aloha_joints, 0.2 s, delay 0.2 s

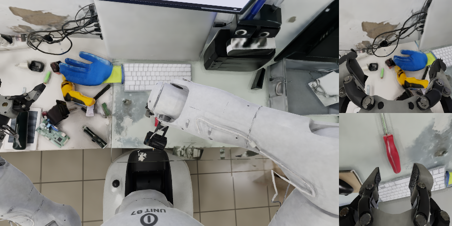R joints -138 83 132 -98 -62 -47 -7, 370 -37 81, -3 8 -100, 35 93 6, 56. L joints 83 -85 -124 -126 51 -32 -62, 459 350 225, 94 -25 -24, -25 -97 2, 120. Camera 303 1 757, 10 -12 -99, -2 -99 12
[1.453, -1.486, -2.157, -2.206, 0.882, -0.564, -1.080, 1.00, -2.413, 1.446, 2.300, -1.719, -1.082, -0.828, -0.129, 0.47]

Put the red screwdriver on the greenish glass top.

[1.453, -1.486, -2.157, -2.206, 0.882, -0.564, -1.080, 1.00, -2.374, 1.571, 2.218, -1.687, -1.257, -0.747, -0.312, 0.46]
